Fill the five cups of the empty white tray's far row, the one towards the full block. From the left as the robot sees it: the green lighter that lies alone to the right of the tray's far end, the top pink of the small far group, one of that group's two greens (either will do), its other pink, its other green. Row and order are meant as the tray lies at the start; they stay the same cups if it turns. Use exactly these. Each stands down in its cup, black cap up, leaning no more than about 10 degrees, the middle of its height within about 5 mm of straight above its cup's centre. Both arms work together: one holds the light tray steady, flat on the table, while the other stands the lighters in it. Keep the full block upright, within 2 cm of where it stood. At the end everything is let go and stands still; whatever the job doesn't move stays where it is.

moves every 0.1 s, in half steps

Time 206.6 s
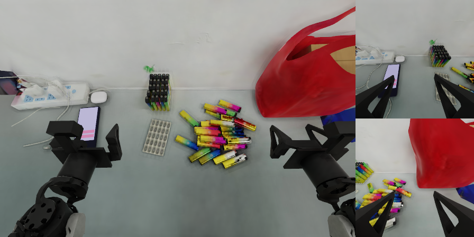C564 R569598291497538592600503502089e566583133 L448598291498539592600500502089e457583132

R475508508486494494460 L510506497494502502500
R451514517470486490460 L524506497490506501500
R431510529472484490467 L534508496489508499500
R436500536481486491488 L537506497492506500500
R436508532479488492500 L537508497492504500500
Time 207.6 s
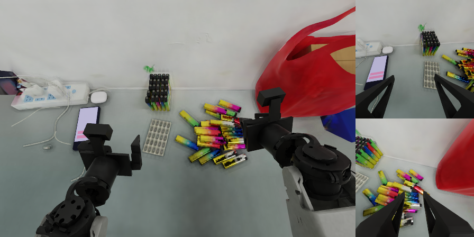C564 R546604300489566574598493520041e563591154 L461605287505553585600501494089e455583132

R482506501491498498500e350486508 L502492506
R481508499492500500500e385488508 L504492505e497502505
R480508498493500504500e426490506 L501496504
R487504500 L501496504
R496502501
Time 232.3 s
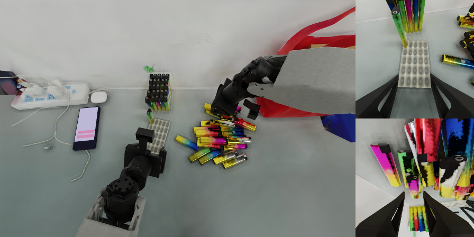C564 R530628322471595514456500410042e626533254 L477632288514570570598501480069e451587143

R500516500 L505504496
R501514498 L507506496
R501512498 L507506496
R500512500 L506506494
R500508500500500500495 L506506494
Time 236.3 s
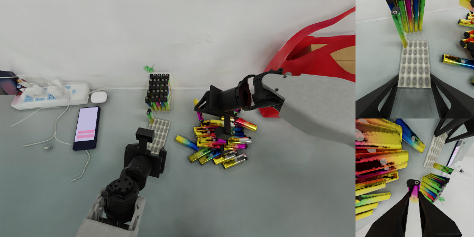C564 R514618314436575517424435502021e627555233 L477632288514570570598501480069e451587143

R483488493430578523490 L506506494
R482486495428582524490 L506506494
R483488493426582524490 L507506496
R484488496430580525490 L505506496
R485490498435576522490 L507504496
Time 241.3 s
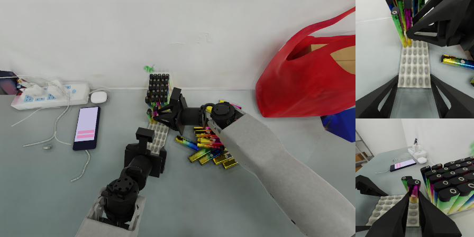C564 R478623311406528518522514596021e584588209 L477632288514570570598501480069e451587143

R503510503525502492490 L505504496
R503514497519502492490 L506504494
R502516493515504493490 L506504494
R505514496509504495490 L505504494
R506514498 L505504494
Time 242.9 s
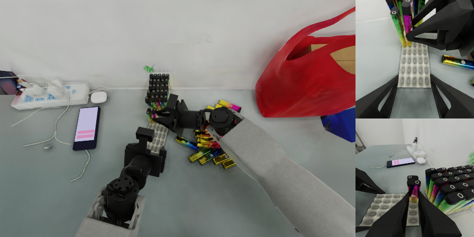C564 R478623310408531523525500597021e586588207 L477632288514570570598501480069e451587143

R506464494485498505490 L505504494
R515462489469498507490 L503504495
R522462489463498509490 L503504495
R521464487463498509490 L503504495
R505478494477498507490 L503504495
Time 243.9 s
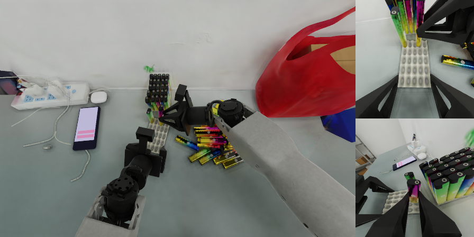C564 R483621309407534514525528593021e588587208 L477632288514570570598501479069e451587143

R484480503 L503504495
R487482500 L503504495
R489482499 L503504495
R487480500 L503504495
R487482500 L503504495
R492486500 L503504495
R494490502 L503504495
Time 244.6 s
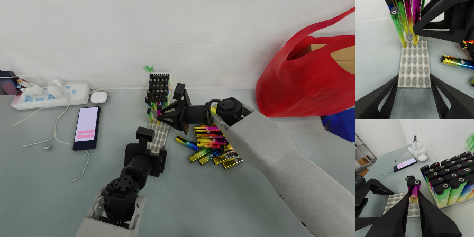C564 R482619309407533514524528593021e587587208 L477632288514570570598501479069e451587143

R498494501 L503502497
R498496499 L503504495
L503504495
L503504495
L503504495
L503504495
R494506500501500498490 L503504495
R487510500503500497490 L503504495
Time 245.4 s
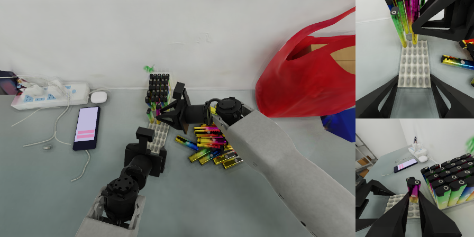C564 R481619309406532514523528593021e587587209 L477632288514570570598501479069e451587143

R485512500505500496490 L503504495
R490510501 L503504495
R499512502503502497490 L503504495
R502516506 L503504497
R503516503 L503504495
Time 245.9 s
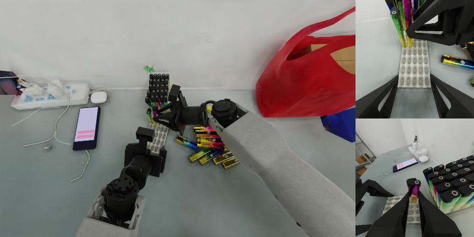C564 R479620309407533515523525594021e585587209 L477632288514570570598501479069e451587143

R501516504 L503504495
R501516504 L503504495
R501512504 L503504495
R501506502 L503504495
R501504502 L503504495
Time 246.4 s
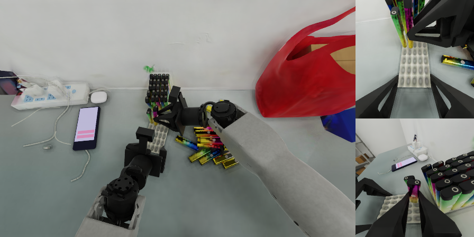C564 R479622309407533515524524594021e585587209 L477632288514570570598501479069e451587143

R501504502 L503504495
R502504501 L503504495
R502504501 L503504495
R502504501 L503504495
R502504501 L503504495
L503504495
L503504495
L503504495
R502504506506500498490 L503504495
R503508510510500497490 L503504495
R503506510506500498490 L503504495
R502506508513500496490 L503502497
R502508506523502493490 L503504495
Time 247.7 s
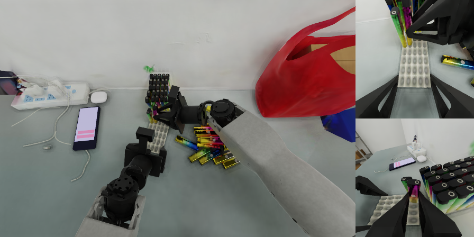C564 R478623311407533517523515596021e585587210 L477632288514570570598501479069e451587143

R501508498523502493490 L503504495
R503506495517502495490 L503504495
R502504491516500497490 L503504495
R502500491510500499490 L503504495
R503500495 L503504495
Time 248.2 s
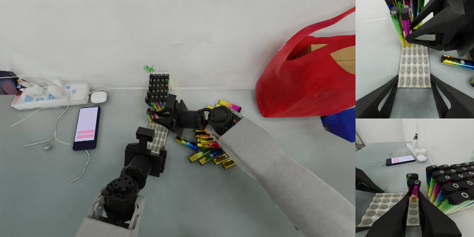C564 R478624310409534522524501597021e586587208 L477632288514570570598501479069e451587143

L503504495
L503504495
L501504496
L501504496
L503504495
L503504497
L501504496
L501504496
R500498500500500500527 L501504496
R500496500500500500527 L501504498
R510492499500500500519 L501504496
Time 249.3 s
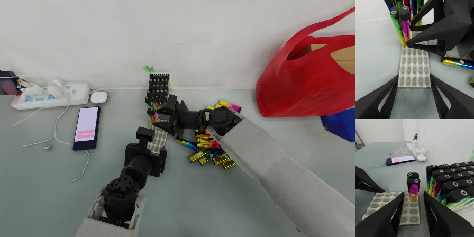C564 R479624309409534523524501597045e588587207 L478632288515570570598501479069e451587143

R520488496 L501504496
R543482497494504487500 L501504496
R564476497488508474500 L501504496
R573472507492508475490 L501504496
R576478515496506478490 L501504496
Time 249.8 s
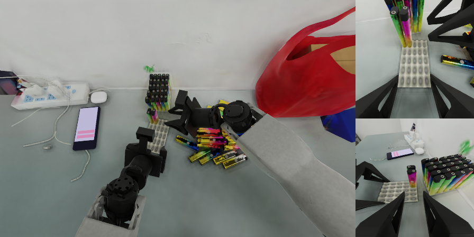C564 R491620308416548523528504596038e597585206 L478632288515570570598501479069e451587143

R576484517494506479495 L501504496
R549488510496504487500 L501504496
R546486513497504489500 L501504496
R555490517495506485500 L501504496
R568488519494506481500 L501504496
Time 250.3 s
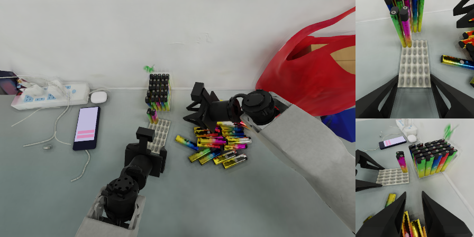C564 R504619311424560524533504594035e606582207 L478632288515570570598501479069e451587143

R549490518496504487500 L501504496
R550490520498504488500 L501504496
R556494521495506485500 L501504496
R568496519494506481500 L501504496
R548494519496504487500 L501504496
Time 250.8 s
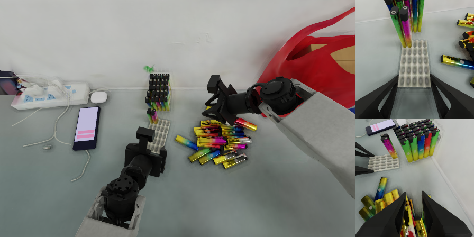C564 R521619315435572525539503592035e614577210 L478632288515570570598501479069e451587143

R548496521496504487500 L501504496
R554500521495506485500 L501504498
R561502523495506483500 L501504498
R551504518496506487500 L501504496
R539506519498506486500 L501504496
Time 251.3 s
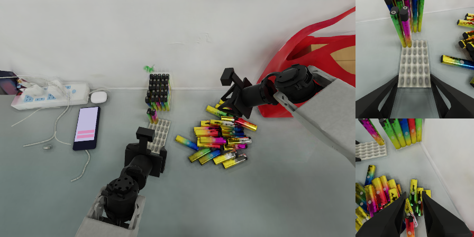C564 R534619320446581525544502590035e619573213 L478632288515570570598501479069e451587143

R527512515498506486500 L501504496
R522516510496506487500 L501504496
R517510509497504489500 L501504496
R516506510497504490500 L501504496
R509502510 L501504498
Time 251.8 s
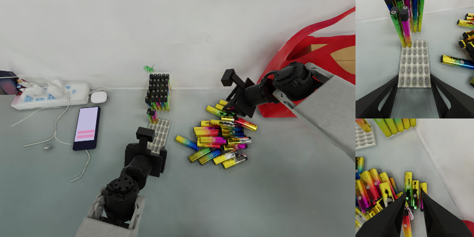C564 R539623321455586524547500588035e620571216 L478632288515570570598501479069e451587143

R504506507 L501504498
R499512502 L501504496
R498514501 L501504496
R496514501 L501504496
R497512503 L501504498
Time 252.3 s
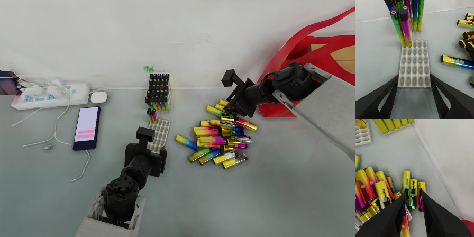C564 R540624322456586524547499588035e620571216 L478632288515570570598501479069e451587143

R497510503 L501504498
R496506501 L501504496
R496502501 L501504496
R496502501 L501504496
R496502501 L501504496
R496502501 L501504496
L501504496
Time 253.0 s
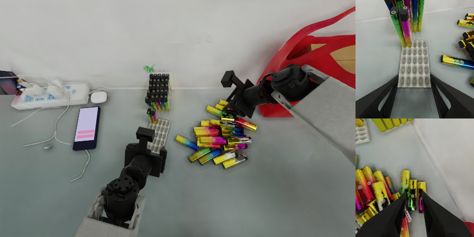C564 R540626322456587524547500588035e619572216 L478632288515570570598501479069e451587143

L501504498
L501504498
R503500497500500500478 L501504496
R506502492500502500478 L501504496
R511504488500504500488 L501504496
R511506486498504501500 L501504498
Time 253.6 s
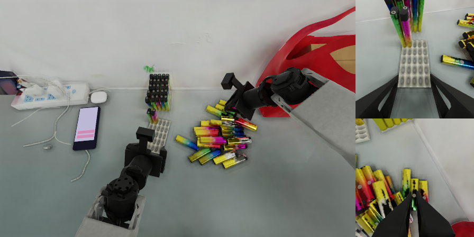C564 R540627320456586524548500588012e619572214 L478632288515570570598501479069e451587143

R512504490 L501504496
R507506496 L501504496
R504508499 L501504496
R502510499 L501504496
R502510499 L501504496
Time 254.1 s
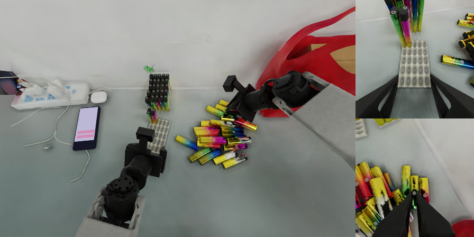C564 R542629320456587525549500587012e620572213 L478632288515570570598501479069e451587143

R500510500 L501504496
R498510501 L501504496
R498510501 L501504496
R500500500 L501504498
R500500500 L501504496
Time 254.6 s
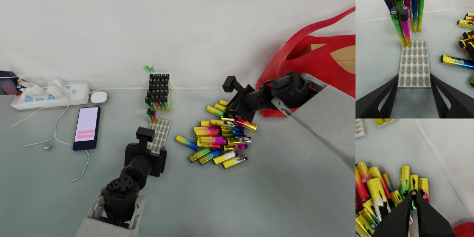C564 R541629320456586525549500587012e618573214 L478632288515570570598501479069e451587143

L501504496
L501504496
R485506507 L501504498
R469510516 L501504498
R449512526 L501504496
R435510532 L501504496
R447508524 L501504496
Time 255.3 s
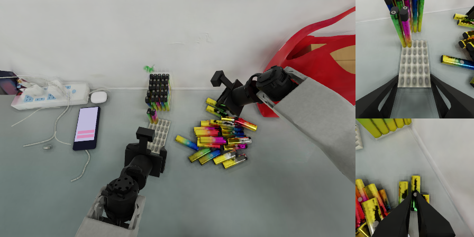C564 R532630326456586525549500587012e611574219 L478632288515570570598501479069e451587143

R449508524 L501504496
R444508528 L501504496
R456508526 L501504498
R446510523 L501504496
R440512524 L501504496
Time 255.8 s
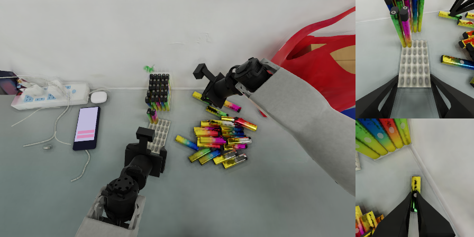C564 R519630334455586526550500587012e600576227 L478632288515570570598501479069e451587143

R454512522 L501504496
R457512511 L501504496
R464512507 L501504496
R483488505505500511500 L501504496
R493462498514500525500 L501504498
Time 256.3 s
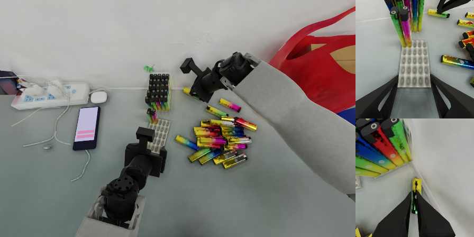C564 R510628338450582528549500587012e594576230 L478632288515570570598501479069e451587143

R537450470518500532530 L501504496
R582448452517500530530 L501504496
R572482462508500514517 L501504496
R537518478 L501504496
R498520492 L501504496
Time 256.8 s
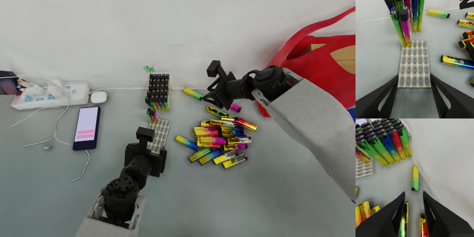C564 R521623332439571535550500587041e605579216 L478632288515570570598501479069e451587143

R485504498 L501504498
R496502501 L501504496
L501504498
L501504496
R501496502 L501504496
L501504496
L501504496
L501504498
L501504498
R494512514 L501504496
